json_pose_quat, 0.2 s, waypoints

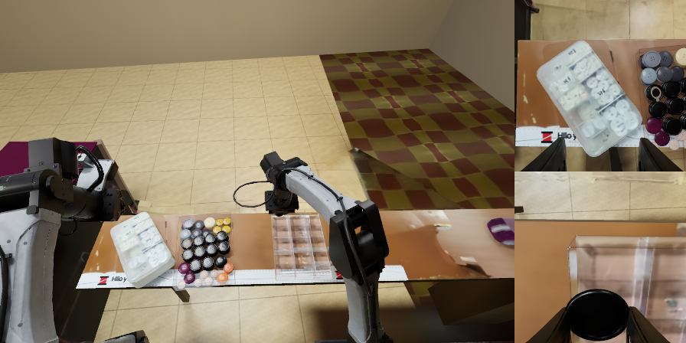R 396 -97 86, 12 0 -99, 2 -100 0, 35. L 279 327 305, 46 1 -89, 0 -100 -1, 43. Camera -53 -2 815, 65 -3 -76, -3 -100 1
{"right": {"position": [0.396, -0.097, 0.086], "rotation": [0.000, 0.998, 0.012, 0.062], "gripper": 0.035}, "left": {"position": [0.279, 0.327, 0.305], "rotation": [0.007, -0.971, 0.002, -0.239], "gripper": 0.043}}

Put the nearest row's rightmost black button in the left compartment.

{"right": {"position": [0.401, -0.105, 0.077], "rotation": [0.007, 0.998, 0.003, 0.057], "gripper": 0.032}, "left": {"gripper": 0.042}}
